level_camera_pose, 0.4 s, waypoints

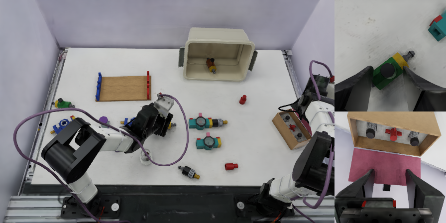R 542 827 495, 59 73 35, -53 2 85, 60. L -7 899 508, 47 51 72, 83 1 -55, 42. Camera 954, 1 85 52, 100 -1 0
R635707374559573535447502585060 L498725377547551572583501445042

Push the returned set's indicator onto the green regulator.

R624700373547578541427509568060 L494711377544565562572516433042
